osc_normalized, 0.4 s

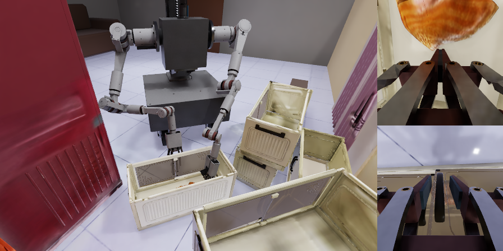R 471 -157 122, 35 1 -94, -2 100 0, 30. L 600 -17 25, 18 -22 -96, -98 -11 -16, 0. Camera 1217 -275 906, -80 20 -56, 25 97 0

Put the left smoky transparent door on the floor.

[0.000, 0.000, 0.000, 0.000, 0.000, 0.000, 0.32, 0.000, 0.000, 0.000, 0.000, 0.000, 0.000, 1.00]
